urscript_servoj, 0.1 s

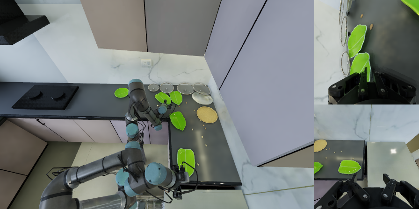R joints -72 -54 -113 -76 82 -165, 376 -239 344, 47 1 -88, 2 -100 0, 88. L joints 106 -75 146 -189 -45 217, 316 609 25, 13 77 -62, -10 -61 -79, 17. Camera 246 -344 1153, -2 64 -77, 100 3 0
servoj([-1.2511, -0.9396, -1.9719, -1.3312, 1.4319, -2.8735]) # right
rq_move(0) # right
servoj([1.8420, -1.3115, 2.5415, -3.2978, -0.7775, 3.7928]) # left
rq_move(205) # left

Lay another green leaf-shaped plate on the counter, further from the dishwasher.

servoj([1.8524, -1.2990, 2.5323, -3.3101, -0.7826, 3.8056]) # left
rq_move(255) # left
